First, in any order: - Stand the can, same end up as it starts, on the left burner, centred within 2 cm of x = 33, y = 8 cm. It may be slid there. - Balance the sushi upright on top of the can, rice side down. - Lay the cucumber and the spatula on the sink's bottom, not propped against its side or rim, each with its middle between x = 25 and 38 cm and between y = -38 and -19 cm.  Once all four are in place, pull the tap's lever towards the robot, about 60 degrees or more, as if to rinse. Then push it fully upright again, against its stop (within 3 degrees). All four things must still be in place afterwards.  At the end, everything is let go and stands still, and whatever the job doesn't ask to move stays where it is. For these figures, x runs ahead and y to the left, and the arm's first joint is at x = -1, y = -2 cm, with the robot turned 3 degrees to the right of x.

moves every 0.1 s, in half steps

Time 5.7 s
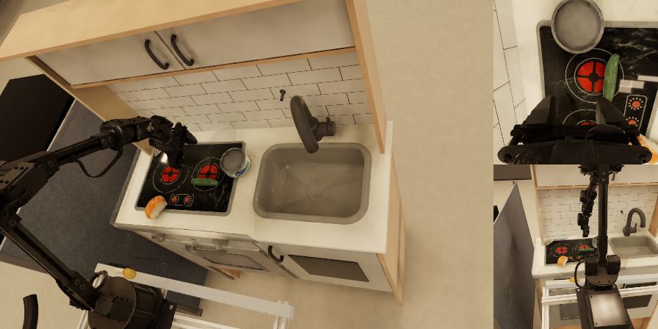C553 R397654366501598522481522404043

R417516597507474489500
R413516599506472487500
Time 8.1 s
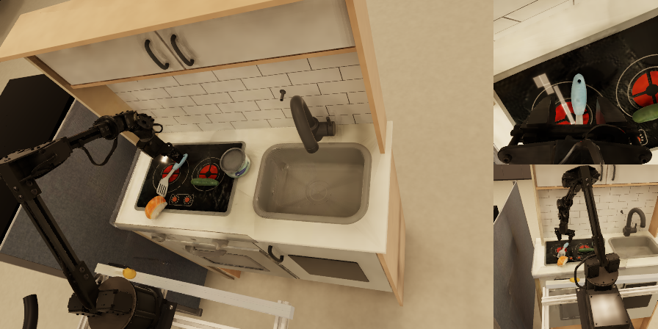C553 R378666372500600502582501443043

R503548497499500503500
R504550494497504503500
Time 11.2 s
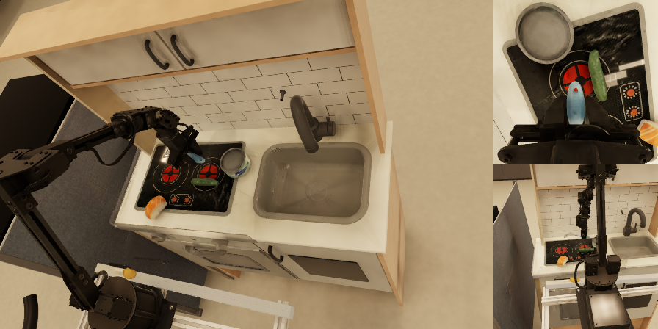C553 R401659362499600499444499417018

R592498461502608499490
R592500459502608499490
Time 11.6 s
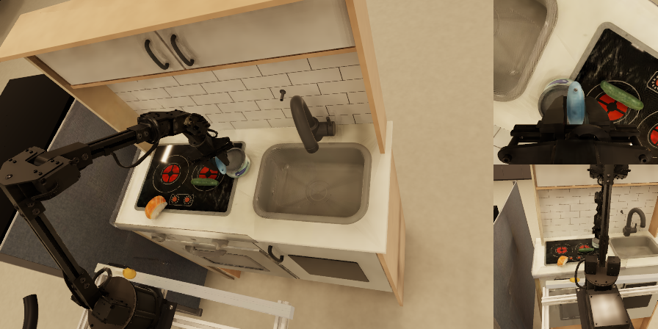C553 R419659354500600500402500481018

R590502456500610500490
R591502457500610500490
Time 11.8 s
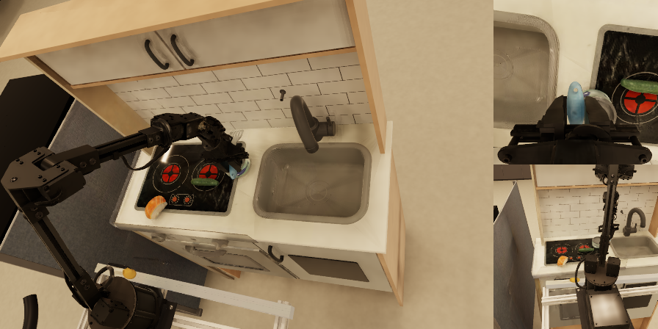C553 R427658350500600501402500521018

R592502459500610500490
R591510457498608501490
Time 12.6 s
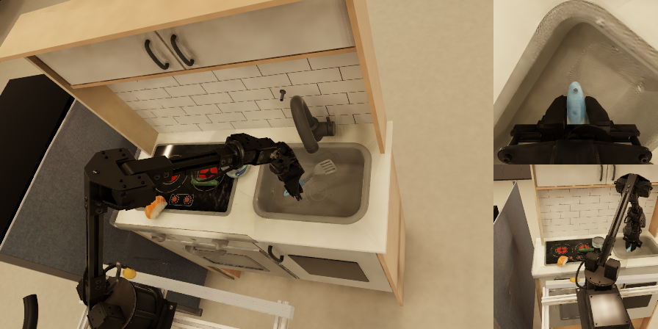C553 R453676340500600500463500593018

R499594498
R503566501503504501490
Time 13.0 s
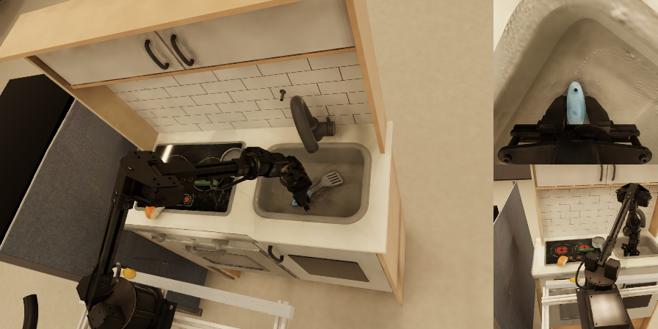C553 R453690340500600500465500594018

R497506499498498501490
hold
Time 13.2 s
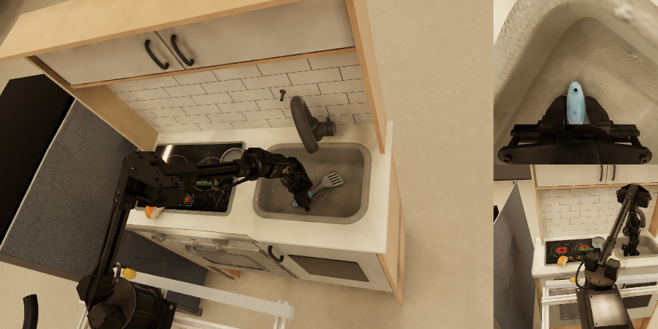C553 R454691340500600500464500593018

hold
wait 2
R500500500500500500525
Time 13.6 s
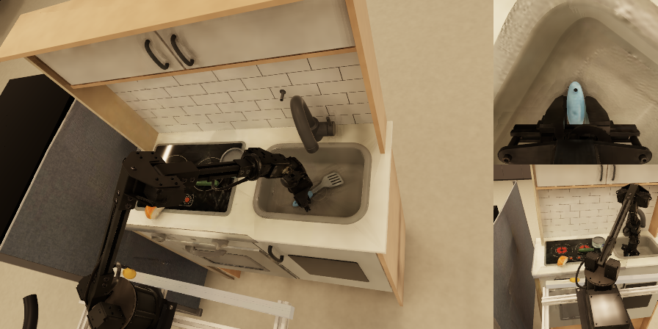C553 R454691340500600500464500593021

R500500500500500500525
R500500500500500500518
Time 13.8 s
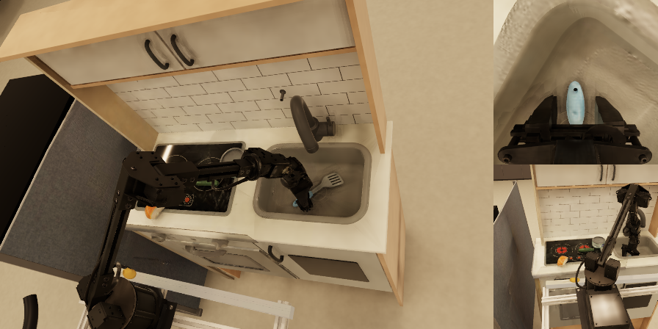C553 R454691340500600500464500593040

hold
R500482500
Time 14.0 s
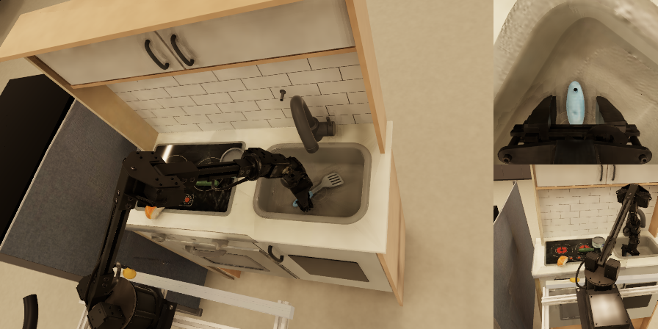C553 R454691340500600500464500593041

R500464500
R500436500
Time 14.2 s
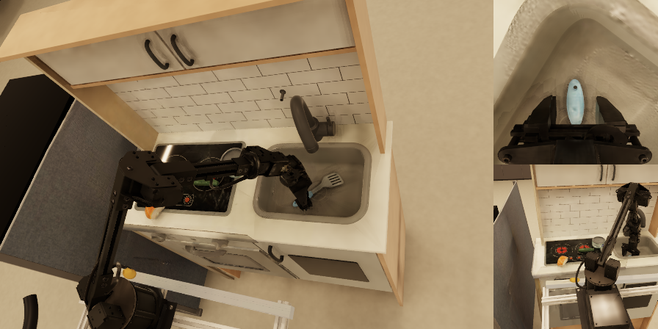C553 R453687340499600500464500593041

R501412502
R503422501
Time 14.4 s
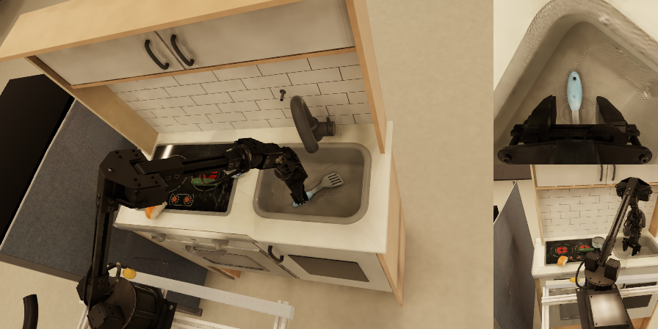C553 R454679341500600501464499593041

R503442501
R487450499498508501500
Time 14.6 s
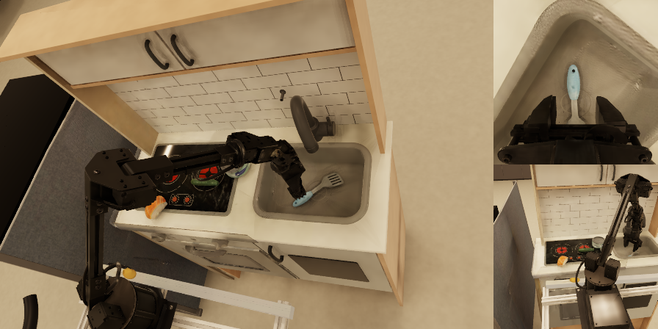C553 R453674340500600501465499594041

R478442498498514501500
R451426506500522500500
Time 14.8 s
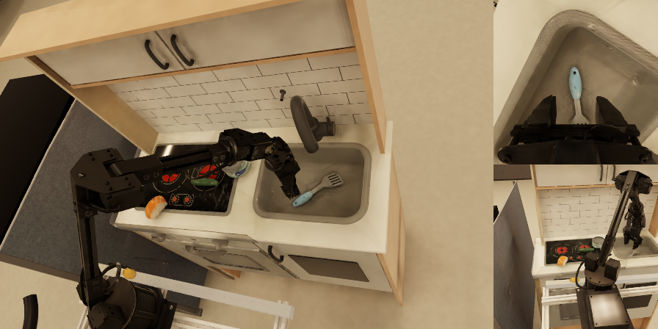C553 R451668339499600500473500596041

R427416510502532499500
R398436523502530499500
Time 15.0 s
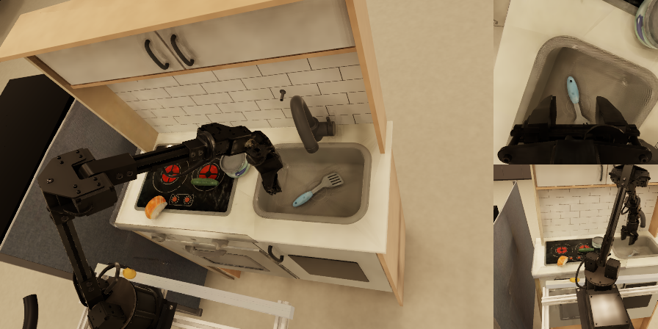C553 R446663340499600500483500598041

R385460535501528497500
R375484536498526501500
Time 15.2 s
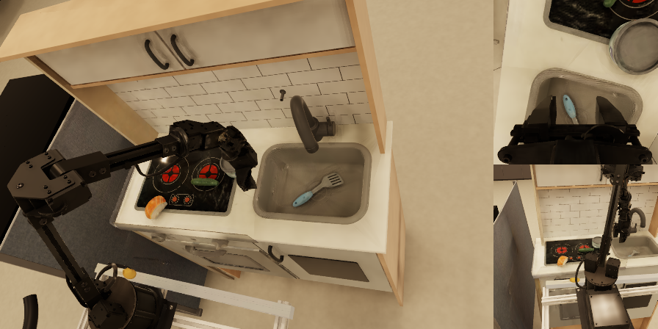C553 R432658343498600499498501600041

R374494541500524500500
R375498538502522499500
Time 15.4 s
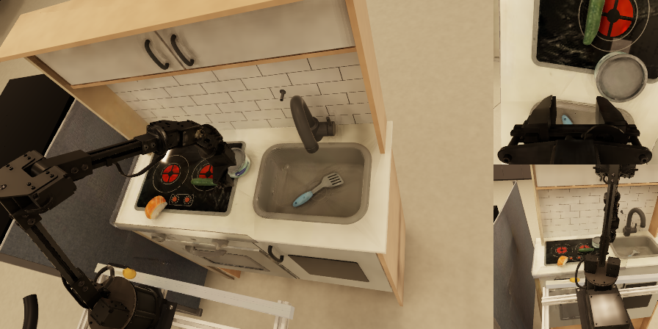C553 R420658347498600499509501600041

R375498538502522499500
R394508531500518500500
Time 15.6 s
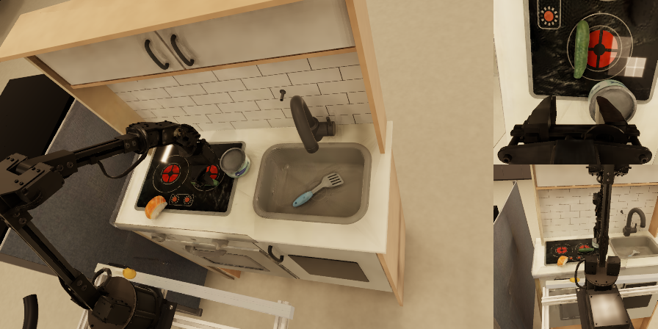C553 R412658349499600499517501599041

R410518527502514499500
R437530515501510502500
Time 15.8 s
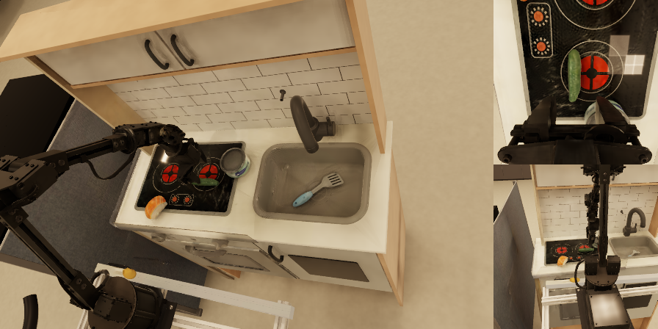C553 R402659353500600501523499597041

R457538505499506503500
R485524499498502501500
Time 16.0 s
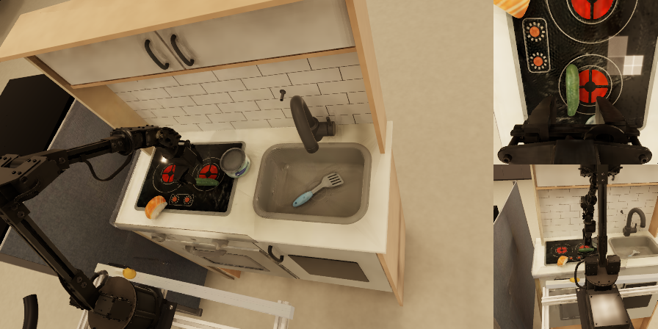C553 R399662354499600501524499597041

R505506496497496499500
R508496499
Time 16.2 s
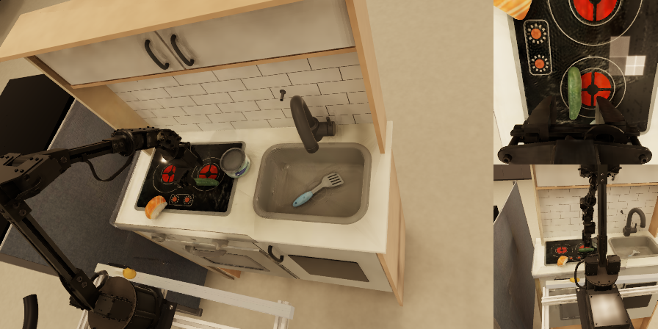C553 R398663354499600501524500597041

R504498499
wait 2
R500514500
R500528500
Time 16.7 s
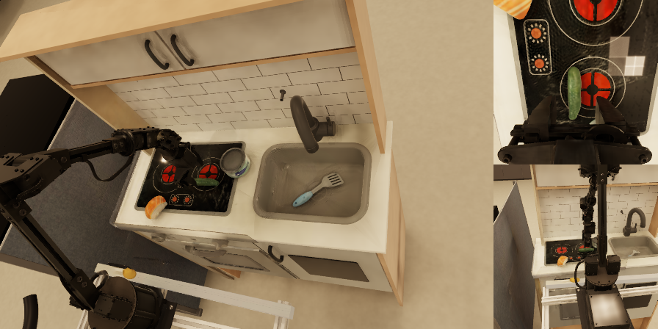C553 R399663354499600501524499597041

R500540500
R499550496498498501500
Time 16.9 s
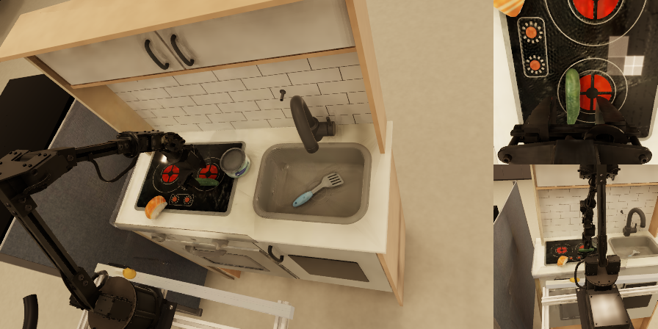C553 R399666354500600501523499597041

R497546497
R497540497499500503500
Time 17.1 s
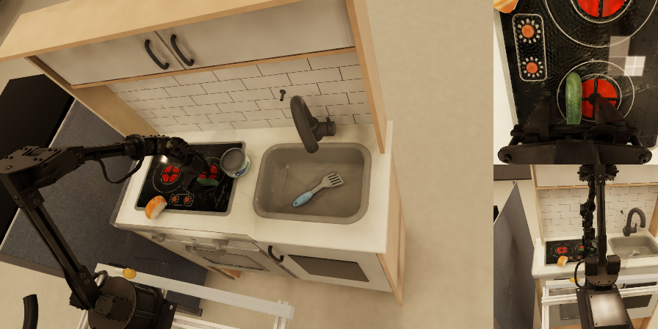C553 R399672354500600501522499598041

R499520498
R503504497498500501500
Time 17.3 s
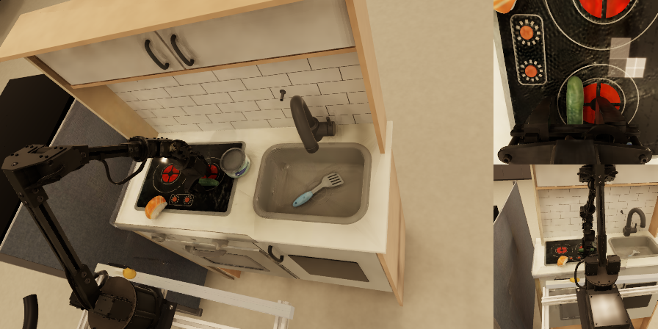C553 R399673354499600501522500598041

hold
hold
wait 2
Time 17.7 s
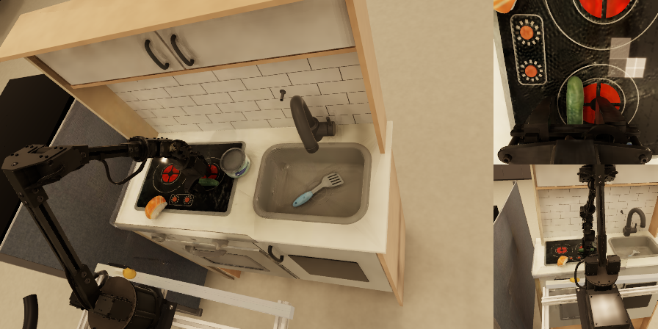C553 R399673354499600501522500598041

R499500498500500500467
R499500498500500500467
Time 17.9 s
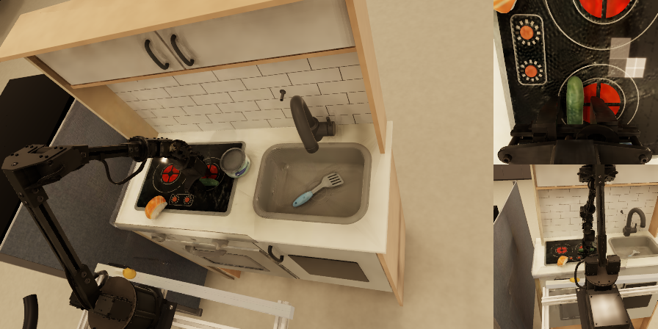C553 R399673354499600501522500598023

R501500502500500500479
R501500502500500500492
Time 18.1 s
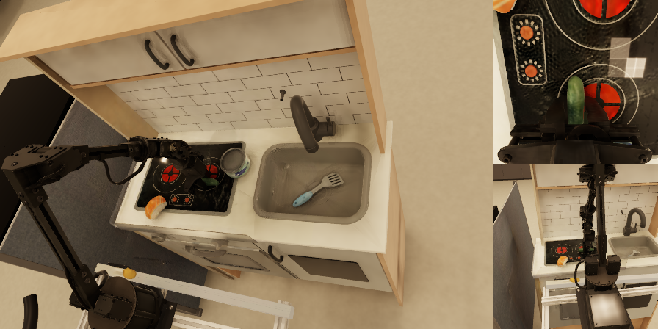C553 R399673354499600501522500598017

R500500500500500500492
R500500500500500500492
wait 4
R500480500
R500458500
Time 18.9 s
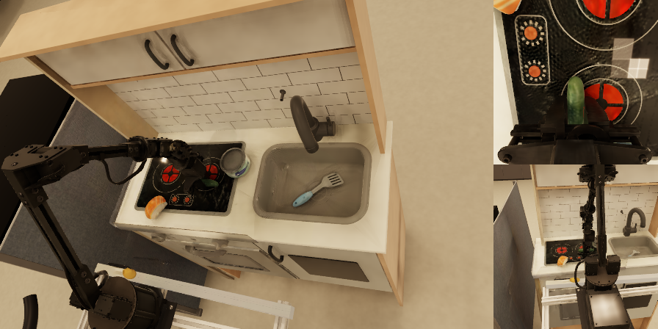C553 R398673353498600499522502598017

R515432501502486499490
R531412503504472499490
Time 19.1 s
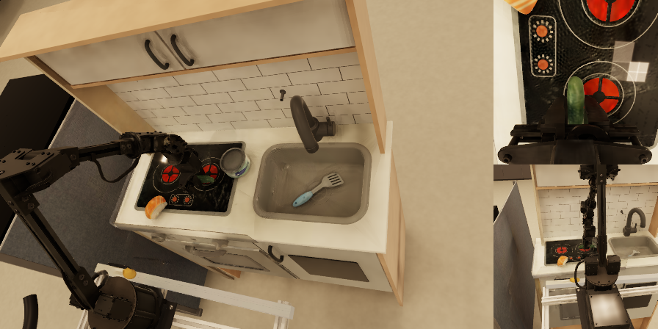C553 R399665352497600497515503599017

R574436498506466498490
R610464497506464498490
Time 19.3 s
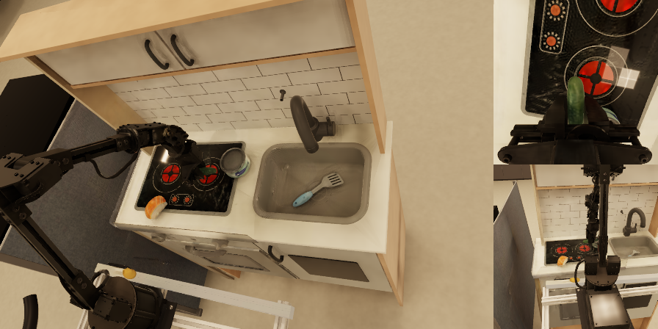C553 R406659352498600499499500600017

R632488489501468497490
R639498489501470497490
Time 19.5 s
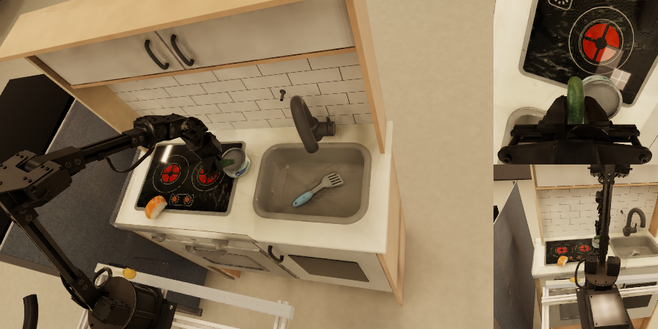C553 R419657352499600501485499599017

R637516485500470500490
R637524483500470500490
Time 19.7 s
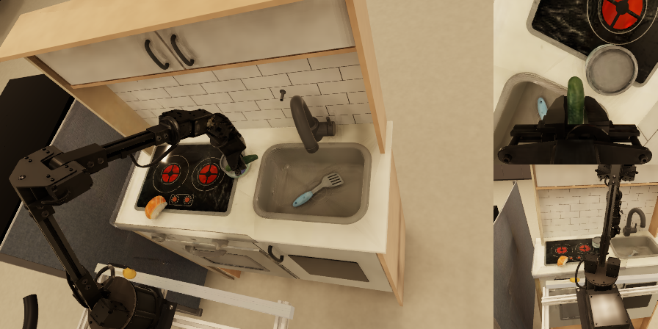C553 R432659351499600501472499596017

R610550487500478500490
R585572492498488501490
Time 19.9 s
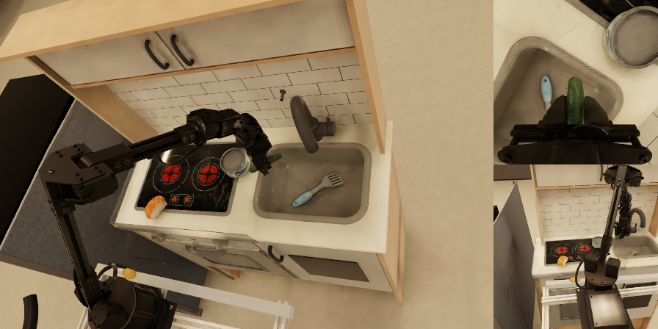C553 R443663350499600501466499594017

R547600495
R526614501
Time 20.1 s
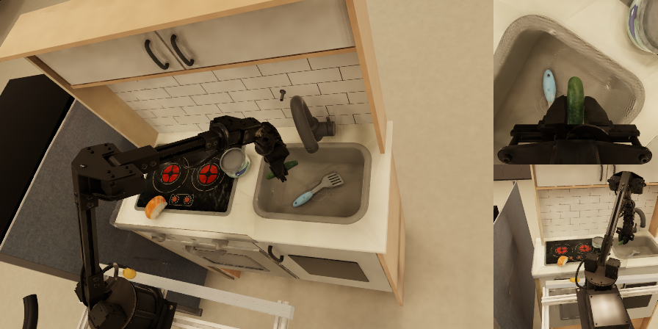C553 R448673349499600500466499594017

R508606499
R500590500
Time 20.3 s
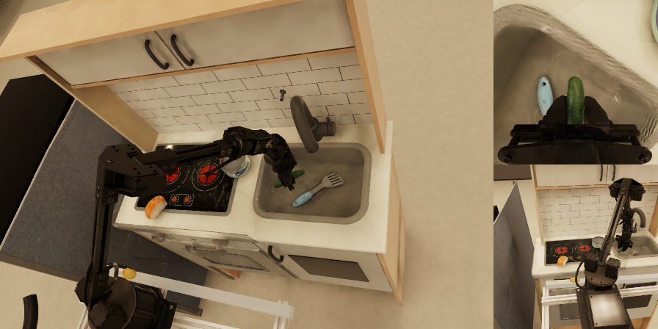C553 R448683349498600499465500594017

R504564505504502499490
R509546507506504498490
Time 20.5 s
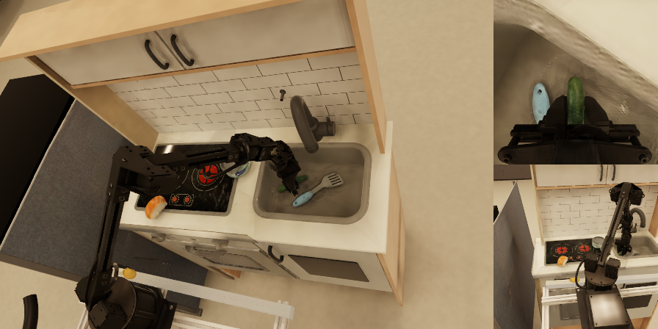C553 R449689349499600500465500594017

R503522503502500499490
R496506501497496499490
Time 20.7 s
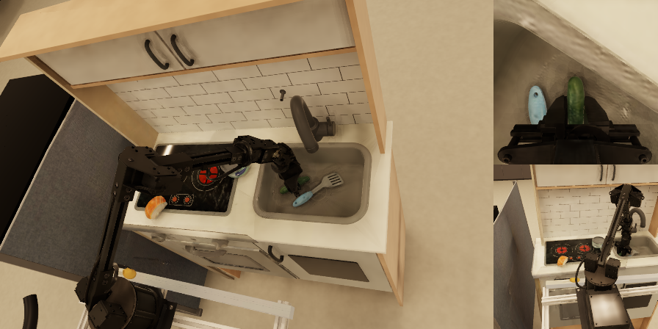C553 R449690349499600500465500594017

R496500501
R498498505
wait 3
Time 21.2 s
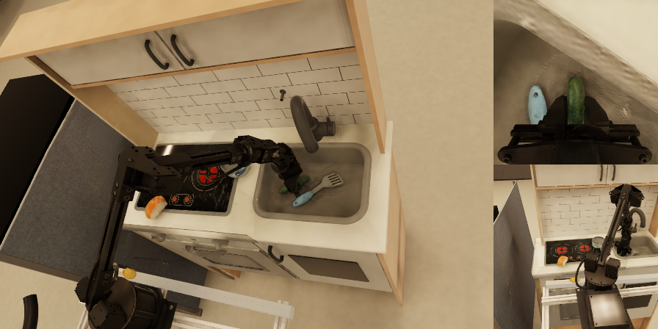C553 R449690349499600500465500594017

R500500500500500500526
R500500500500498500526
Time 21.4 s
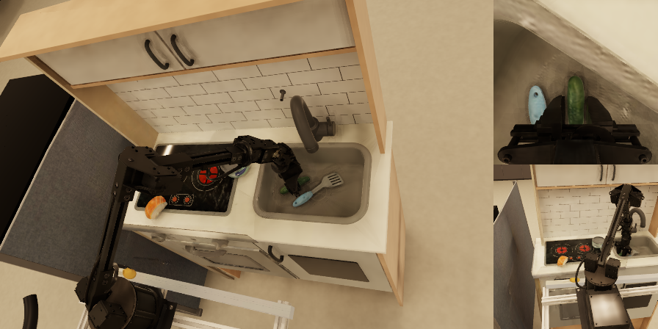C553 R449690349499600500465500594030

R501500502502500499520
hold
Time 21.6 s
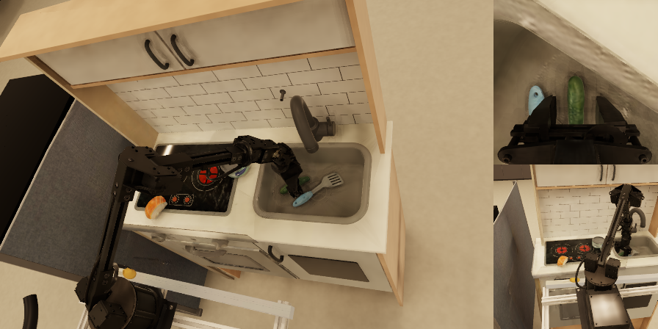C553 R449690349499600500465500594041

R498480501
R500460500
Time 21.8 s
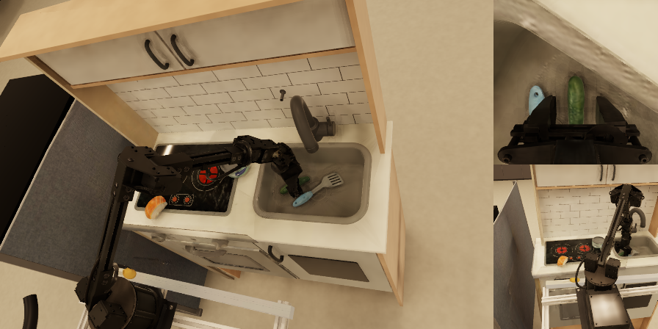C553 R449690349499600500465500594041

R501432502
R501412504
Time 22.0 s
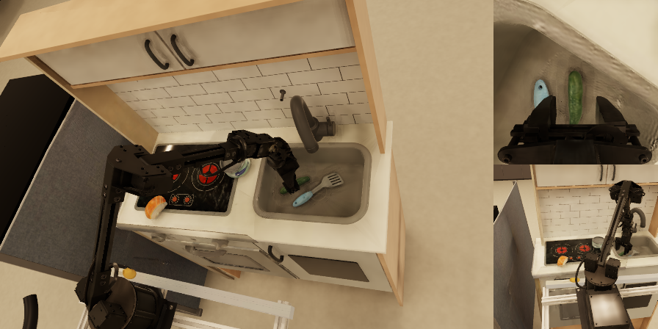C553 R448685349499600500465499594041

R501424504
R499444503499502498500
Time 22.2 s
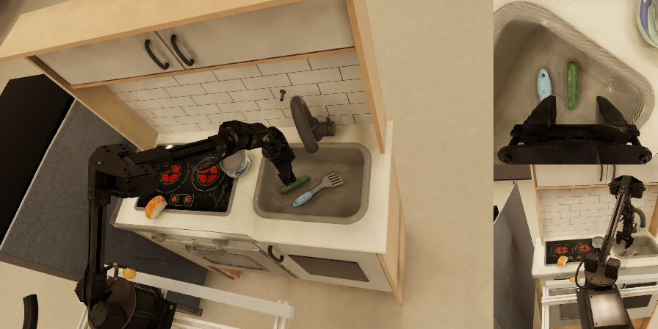C553 R449676350499600501465499594041

R482442498498518501500
R468428499500534500500
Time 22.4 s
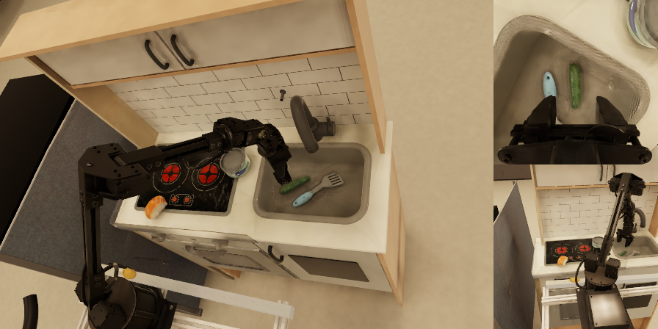C553 R447670349498600500474500597041

R453418518501546497500
R439418536501552497500
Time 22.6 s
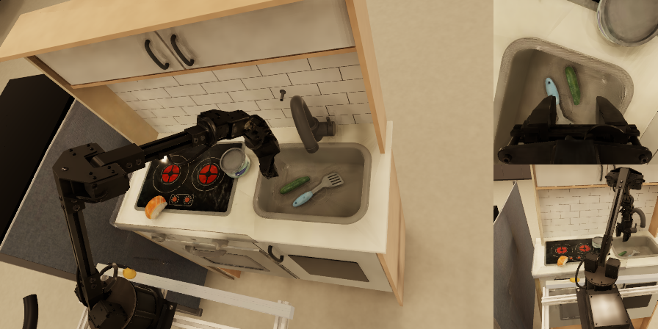C553 R443662351499600500494500600041

R433462551500542500500
R437498560502532499500
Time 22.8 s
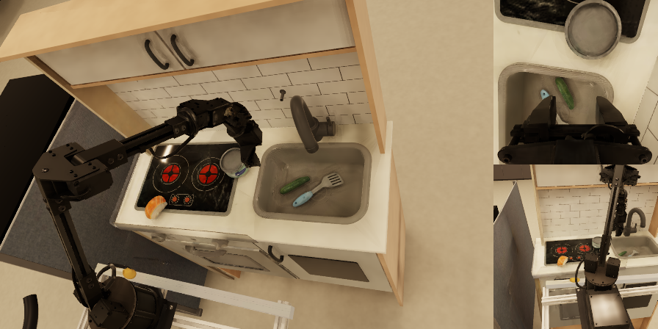C553 R437658356499600501509499600041

R457524546501516497500
R475538531
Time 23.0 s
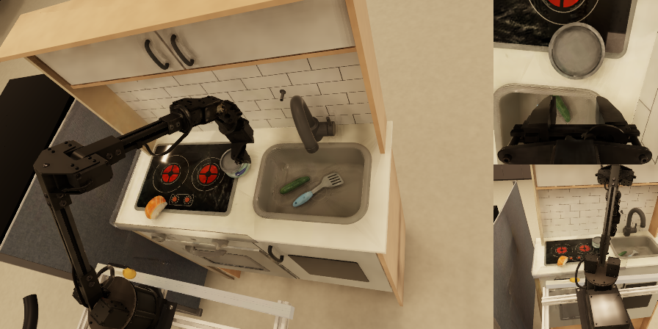C553 R433660359499600501513499599041

R493526511
R500508496499502503500
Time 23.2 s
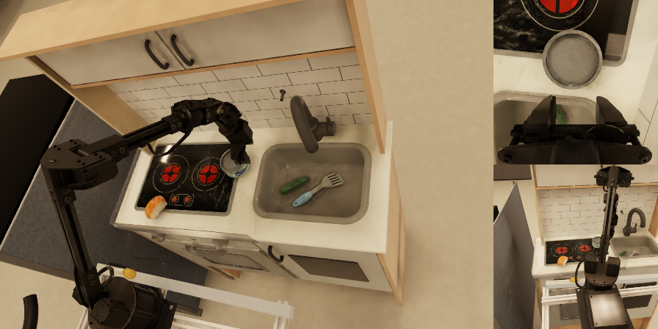C553 R431663360499600500512500599041

R502500495
hold
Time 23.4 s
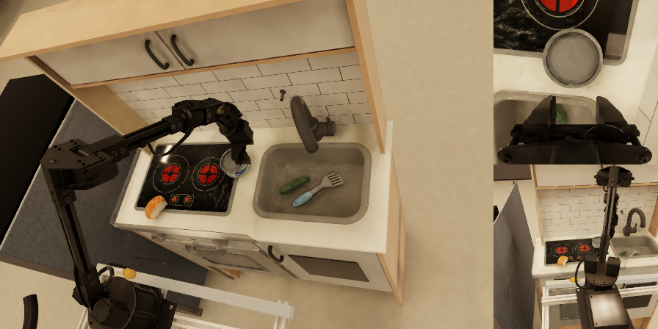C553 R431663360499600500513500599041

hold
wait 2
R502518499
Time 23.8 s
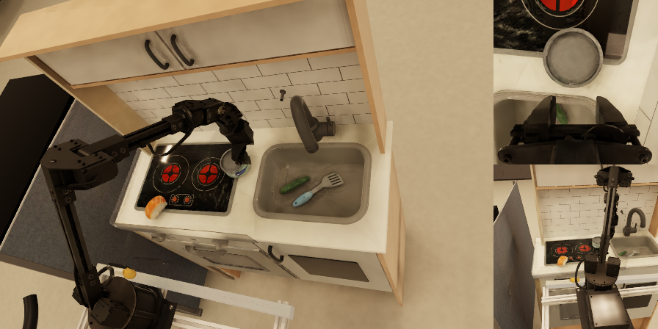C553 R431663360499600500513500599041

R502538499
R497550499
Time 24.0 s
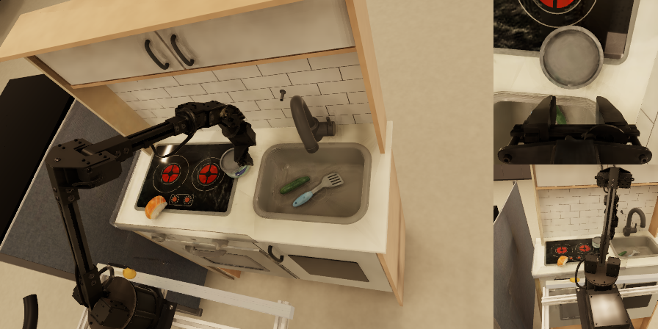C553 R432665360499600501513499599041

R493554498
R477534502
